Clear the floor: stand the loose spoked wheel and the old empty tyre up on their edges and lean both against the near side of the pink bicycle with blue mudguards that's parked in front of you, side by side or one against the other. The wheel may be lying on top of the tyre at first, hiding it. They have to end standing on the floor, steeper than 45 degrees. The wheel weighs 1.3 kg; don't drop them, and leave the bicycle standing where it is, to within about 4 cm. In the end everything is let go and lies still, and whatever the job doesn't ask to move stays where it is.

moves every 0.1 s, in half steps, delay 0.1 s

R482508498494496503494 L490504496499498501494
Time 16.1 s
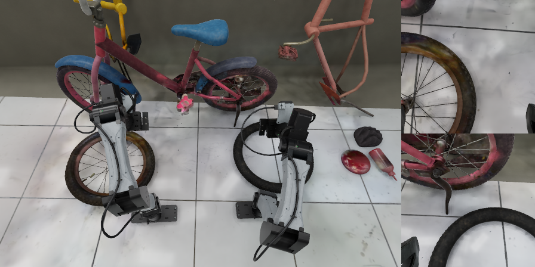C558 R574668368496558581600495508098 L432671360498586552600497509098

R465514495489492505494 L480508494497496503494
R438522490483486508491 L463516488493494504491
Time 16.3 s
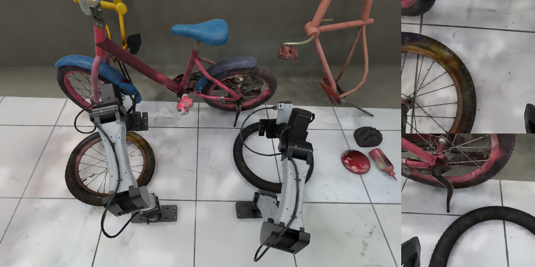C558 R572669367495560580599495510095 L431671360497586551600497509094

R424524490479484510494 L451520484491492505493
R400528485473478507500 L435530479487492507500
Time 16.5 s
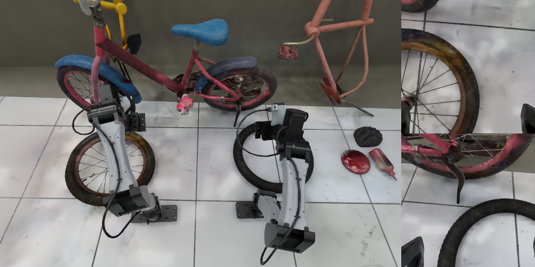C558 R564674366487567573598499519088 L427672359495587549599498512087

R387528481470476501500 L427536476486492508500
R380522479473474495500 L421538473483492508500
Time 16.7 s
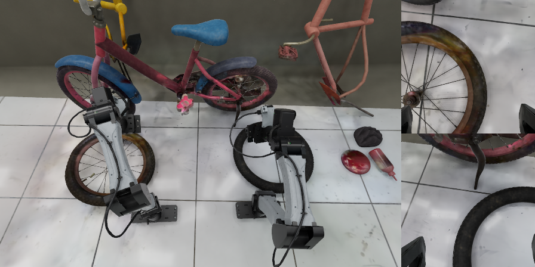C558 R553679364478576562595503530088 L422675357493589546599500516087

R384518481478476491500 L420536474484492507500
R386520480480480485500 L418536473486494508500
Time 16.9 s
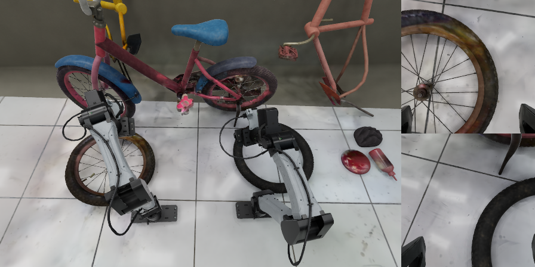C558 R542684362474583550591504540088 L415678354490591541598502519087

R384520478482480484500 L418538473487494507500
R383516482486484483500 L417536474489496508500
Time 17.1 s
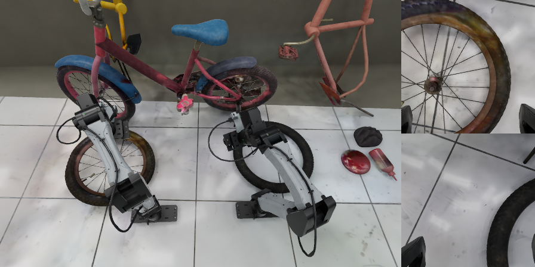C558 R534687359475587542588503547088 L411681352489592537598503522087

R381518484489488483500 L416534476490496507500
R377522485492492486500 L417534474490498507500
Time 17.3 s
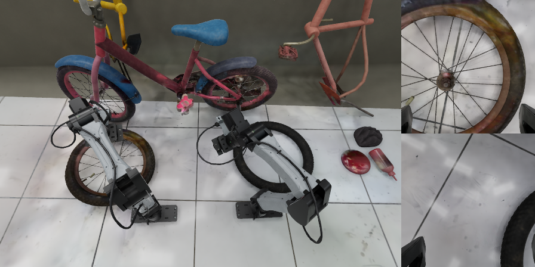C558 R520692356478592532583500556088 L402684349486593533597506525087

R374522488495496489500 L417534474491498505500
R373522492496504493500 L418534473493500507500
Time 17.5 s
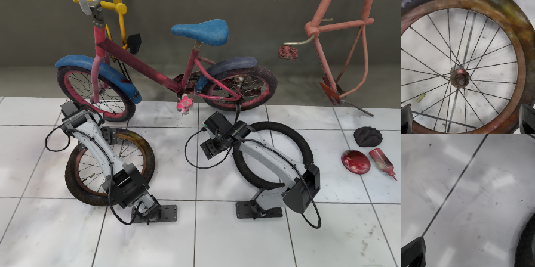C558 R510697353482595527579497561088 L396687347485594530596507527087

R367522495499510496500 L418534473493500507500
R363524499500516503500 L420534472493502507500
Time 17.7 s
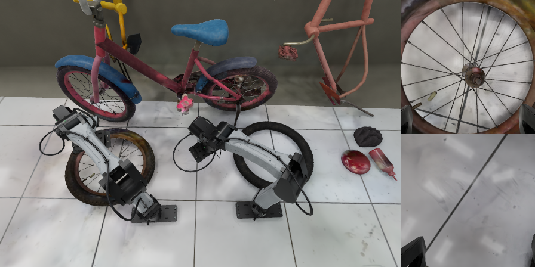C558 R502700352485596525578496562088 L391689345484594529596508527087

R360524502503522509500 L420534469493504507500
R357524504504528513500 L420534469494504508500
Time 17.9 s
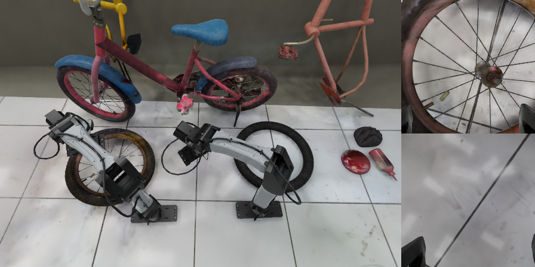C558 R491704350488597523579495561088 L384692342482595527595510528087

R354526507505530517500 L420534469496504510500
R351528510505534520500 L421536470497506508500
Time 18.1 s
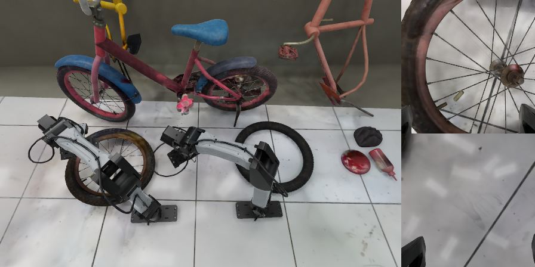C558 R477709349488596523583497556088 L376695339480594526595513528087

R354532510507538521500 L423538469496506507500
R357532513508540523500 L426540472497506506500
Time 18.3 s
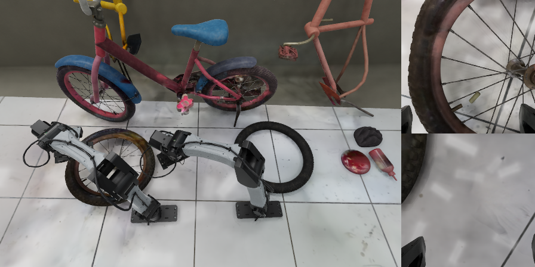C558 R469713349487596524585499552088 L371697337478594525595515528087

R364534514507542524500 L428540475497506506500
R382530519508538523500 L440536480500506506500
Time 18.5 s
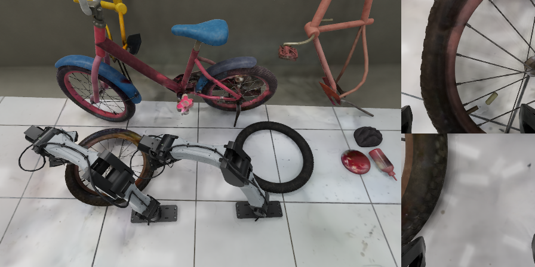C558 R456719349486595526590502543088 L364702334477594524595517527087

R398528521508536523500 L448534486500506506500
R422520523510528519500 L461532494501506504500
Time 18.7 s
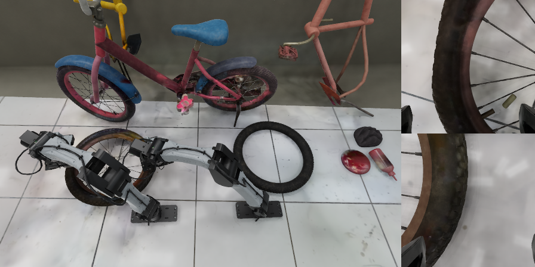C558 R450722349485595528593504537088 L360704333476594523595518526087

R440516522507522516500 L472534499
R460502519507514513500 L484524501
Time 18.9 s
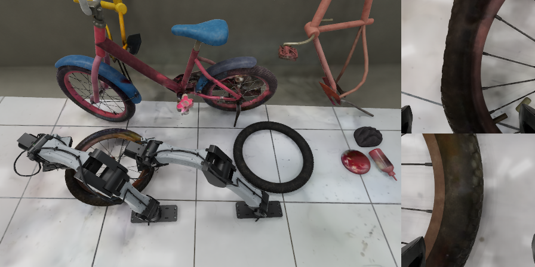C558 R445725350484594529595506531088 L357706332475594523595520525087

R471492516507508510500 L491514503
R479484512507506510500 L493504504
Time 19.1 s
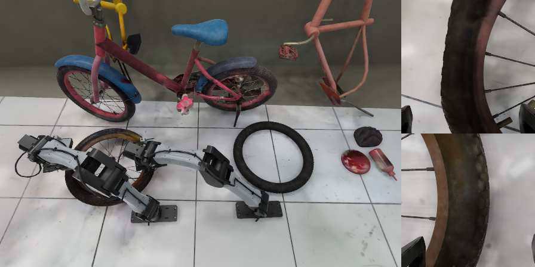C558 R444727350484594530596507529088 L356708332475594523595519524087

R479484512508504509500 L493502504
R480486511507504507500 L493502504
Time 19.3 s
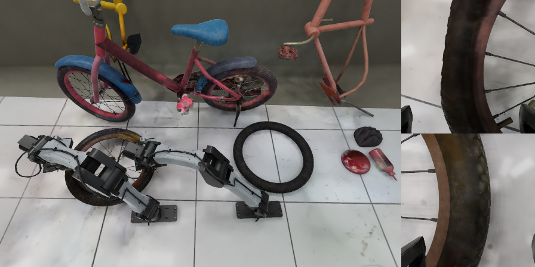C558 R443727350483594530596508528088 L356708332475594523595519523087

R481488510507504507500 L493502504
R484490507506502506500 L494502503
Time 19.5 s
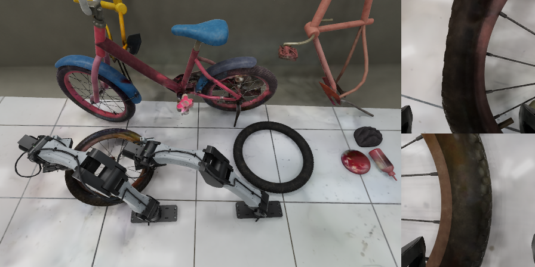C558 R443726351482593531596509527088 L356708332475594523595520524087

R491498503 L497502503
R494500500
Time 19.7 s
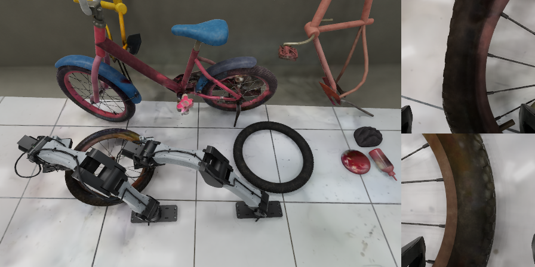C558 R442725352481593533596510527088 L356709332475594524595519524087

hold
hold
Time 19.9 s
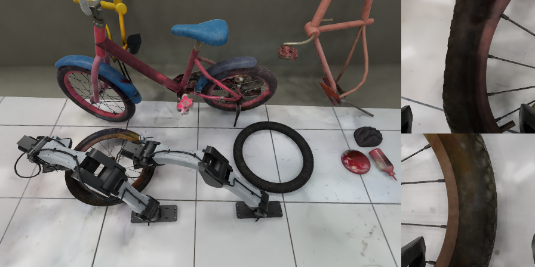C558 R441725352481592533596510527088 L356709332475594525595519524087

hold
hold
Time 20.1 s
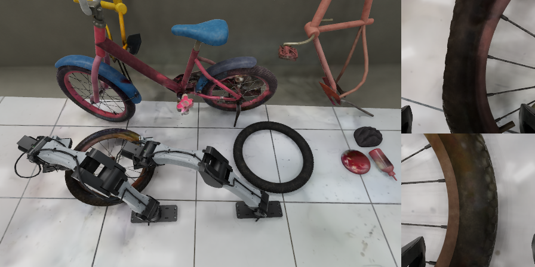C558 R441725352481592533596510527088 L356709332475594525595519524087

R493520513 L491522503
R485540522 L484544510500496500500
R482566534 L483570511
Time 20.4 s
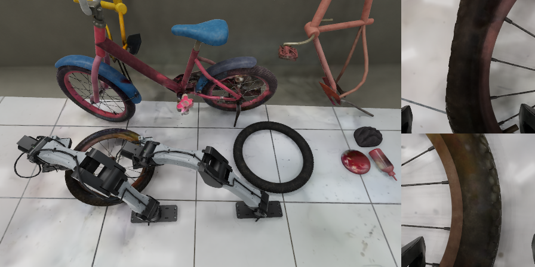C558 R439727352479592534596512527088 L353711333473593526595521524087

R485580537 L484584512499494496500
R492570538 L490572513499496496500
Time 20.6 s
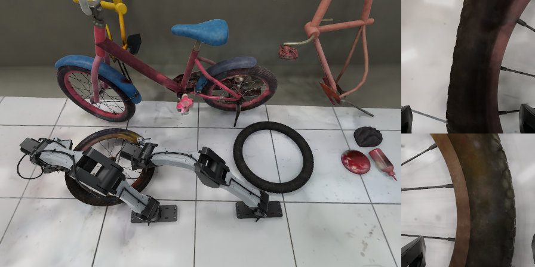C558 R437732353479592534596511527088 L352716334473593526595521524087

R498552535 L496554510499496496500
R498526524 L498532507
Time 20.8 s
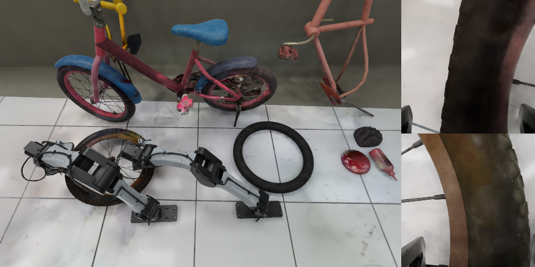C558 R436739356481592534596510526088 L350722335474593526595520525087

R500514514 L503522503
R503508509497496500494 L506516503497496497495
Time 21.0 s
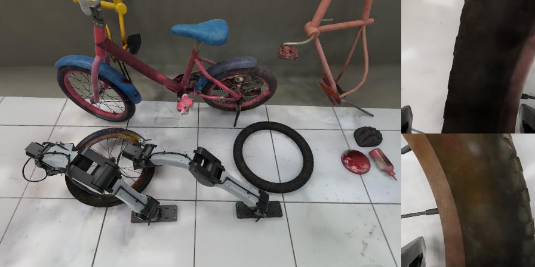C558 R436740358481592535596510526088 L350725335474593526595519525087

R504508507496496499494 L504508501499496499495
R507508507 L503504503
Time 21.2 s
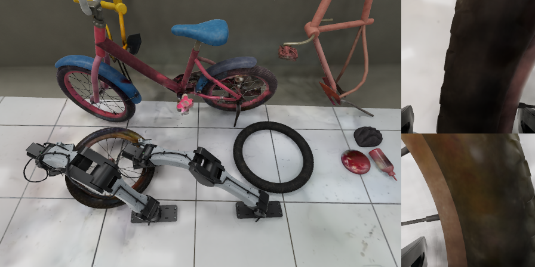C558 R435740358480592535596511527083 L350726335474593525595519526082

R508508506 L503502503
R508508506 L503502503
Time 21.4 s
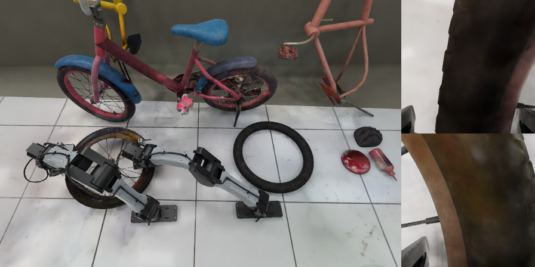C558 R435740358480592535596511527082 L350726335474593525595519526082

R508508506 L503502503
R508508506497498497460 L503502503499500499460
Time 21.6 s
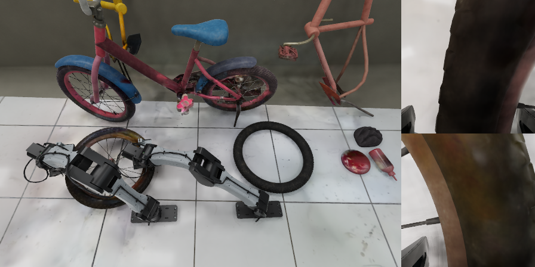C558 R435740358479592534596511527082 L350726335474593525594519527082

R507508504497500497460 L503500503499500499460
R503506500499500499460 L501500501497500500460
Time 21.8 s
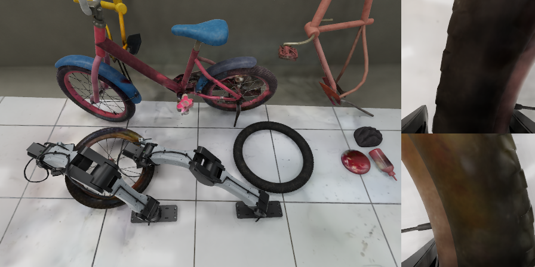C558 R436741359480592533596510527060 L350726335475593525595518526056

R500502497500500500460 L494498497499498501460
R500504497500500500460 L494498497499498501460
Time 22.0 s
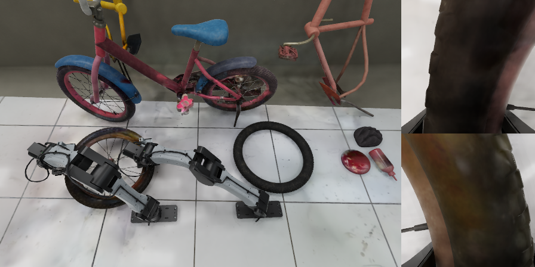C558 R436741359480592533596510527058 L351726336476594525595518526050

R500504497500500500460 L496498499499498501460
R500492497 L496486499
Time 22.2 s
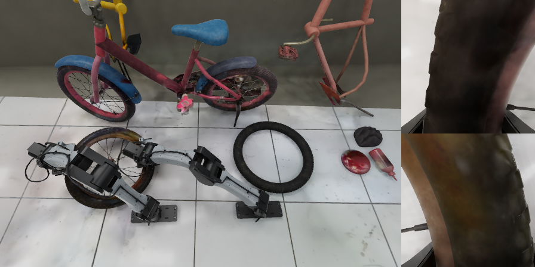C558 R436741359480592533596510527058 L351726336476594525595518526050

R501480499 L496474499
R500460497 L494454500
R499438499 L492434500
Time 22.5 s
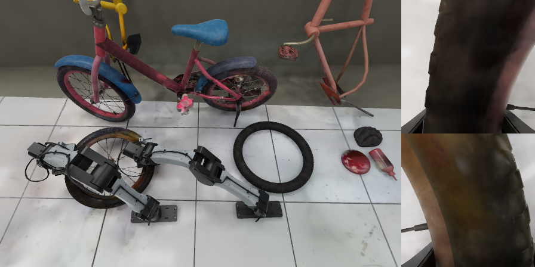C558 R436741359481593532596510528058 L351726335477595523595517525050

R494432500 L489424503504498507490
R489432508508502506490 L481412512511498514490
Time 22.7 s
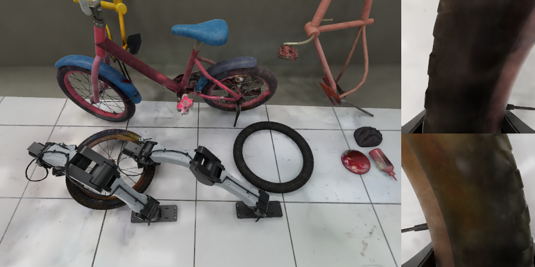C558 R438739357484595528596508528058 L352726333480596519596515525050

R486438514511502509490 L478416518514500514490
R487444515511504509490 L483422517514500514490
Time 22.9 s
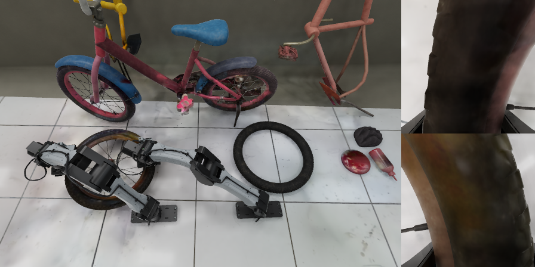C558 R437738357484595527596508528058 L352725333480596518596515525049

R488448514513504507490 L483428517514500514490
R490450513513504507490 L484430518515500513490
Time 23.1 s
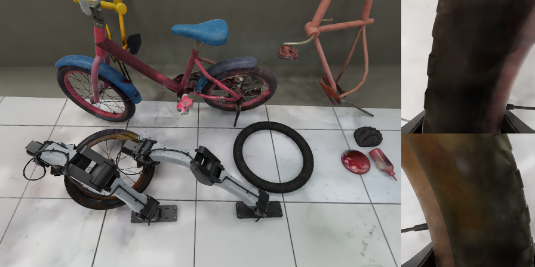C558 R437738357484595527595508529058 L352724333480596518596515525049

R490450513513504507490 L484430518515500513490
R490450513513504507490 L484430518515500513490
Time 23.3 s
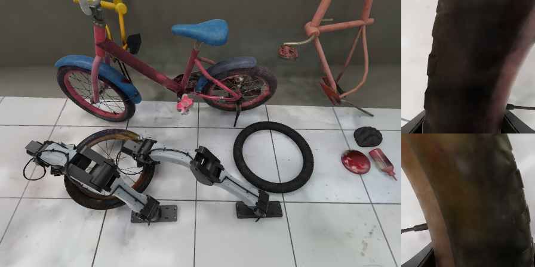C558 R437737358483595527595509529058 L352724333480596518596515525049

R494454514513504507490 L486438517515500513490
R496464513510504507490 L488448514512500513490
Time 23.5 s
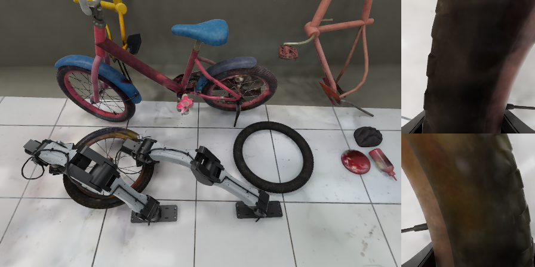C558 R436735359483594530595509528058 L351722334480596520596515525049

R498470507507504504490 L491454508510498513490
R501472504506504503490 L493460507510498510490
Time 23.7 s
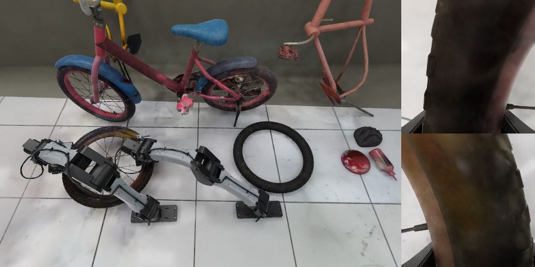C558 R436735359482593530595510528058 L351720335478595521595516525049

R503474506506502503490 L494468506507498507490
R504480501 L496482504504498504490
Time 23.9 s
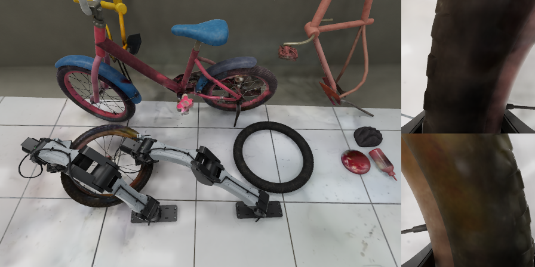C558 R436733359481593532596510527058 L351717336476594524595518525049

R504490499 L494494500
R504498496 L494502494
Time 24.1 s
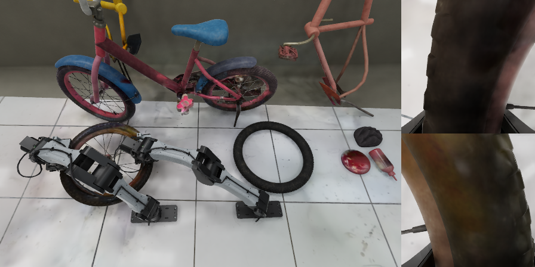C558 R436732360481592533596510527058 L351716336476593526595518524049

R503502494 L494506494496494501490
R503502494 L494506494496496501490
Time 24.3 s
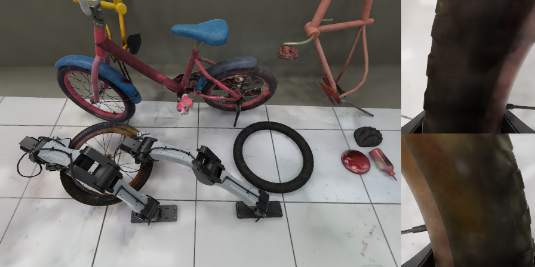C558 R436732360481592534596510527058 L351716336476593526595518524049

R503502494 L496506493496494501490
R500502494 L495506491497494500490
